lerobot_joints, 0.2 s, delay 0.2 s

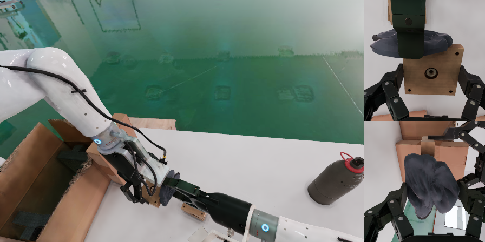R joints 54 -73 -46 53 -53 -51 -111, 401 182 170, 23 95 -22, 5 21 98, 73. L joints -117 50 100 -65 72 79 -8, 389 230 156, -5 -21 -98, -98 22 1, 79. Camera 215 31 712, 61 24 -75, 24 -96 -12
{"right_j1.pos": 54.0, "right_j2.pos": -72.5, "right_j3.pos": -46.1, "right_j4.pos": 52.8, "right_j5.pos": -53.0, "right_j6.pos": -51.0, "right_j7.pos": -111.4, "right_grip.pos": 78, "left_j1.pos": -116.9, "left_j2.pos": 50.2, "left_j3.pos": 100.1, "left_j4.pos": -64.7, "left_j5.pos": 72.3, "left_j6.pos": 79.5, "left_j7.pos": -8.5, "left_grip.pos": 83}

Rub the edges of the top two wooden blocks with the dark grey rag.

{"right_j1.pos": 46.7, "right_j2.pos": -67.9, "right_j3.pos": -52.6, "right_j4.pos": 69.1, "right_j5.pos": -52.2, "right_j6.pos": -39.4, "right_j7.pos": -109.6, "right_grip.pos": 35, "left_j1.pos": -116.8, "left_j2.pos": 50.2, "left_j3.pos": 99.9, "left_j4.pos": -64.7, "left_j5.pos": 72.1, "left_j6.pos": 79.2, "left_j7.pos": -8.1, "left_grip.pos": 40}
